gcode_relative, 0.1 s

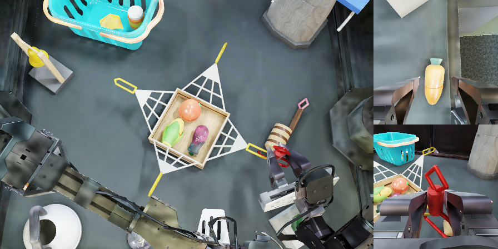R -88 -202 138, 92 32 -23, 33 -95 -1, 18. L -273 -87 55, -2 -30 -95, -100 6 1, 48. Camera -242 -14 848, 29 0 -96, 0 -100 0

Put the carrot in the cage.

T1 G91 G1 X0.0 Y0.0 Z0.0 A0.0 B0.0 C0.0 S0.0
T2 G91 G1 X0.3 Y0.1 Z-1.8 A0.0 B0.0 C0.0 S49.5
